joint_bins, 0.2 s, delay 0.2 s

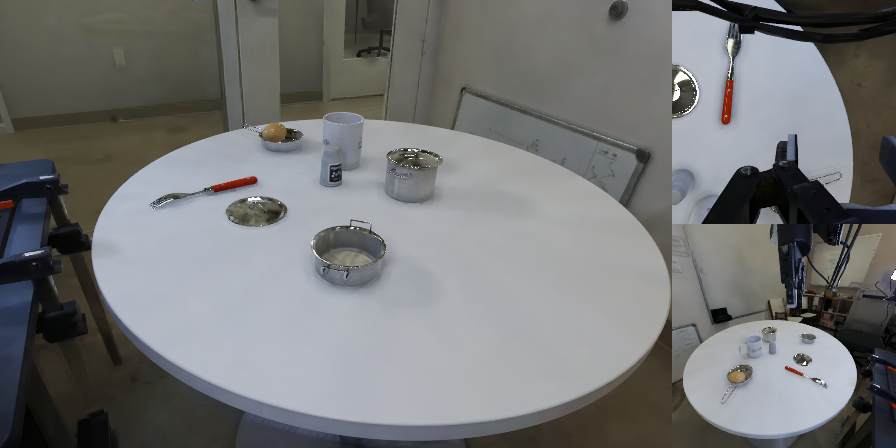R joints 9 0 11 -123 14 114 -4, 447 217 315, -23 16 -96, -27 94 22, 62. Camera 314 -594 361, 39 77 -51, 90 -43 3

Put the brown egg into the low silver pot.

128 143 128 139 128 133 120 180
